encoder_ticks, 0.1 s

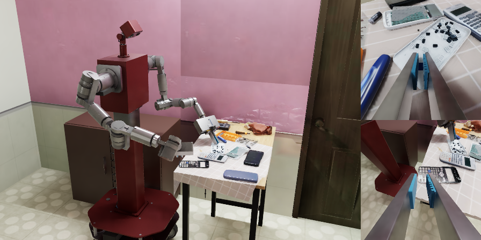R joints 158 -67 20 25 -59 93 -113, 423 -238 99, -21 76 -61, 95 30 4, 16. L joints -96 -89 128 -101 0 58 -6, 513 152 21, 61 -41 -68, -55 -83 0, 7. Camera 956 -1674 842, -32 88 -34, 94 35 0
3845,1291,2280,2335,1378,3107,765,16,953,1034,3508,901,2052,2706,1975,7

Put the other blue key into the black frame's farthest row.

3850,1285,2275,2320,1378,3111,762,14,911,1017,3546,845,2008,2792,1990,0
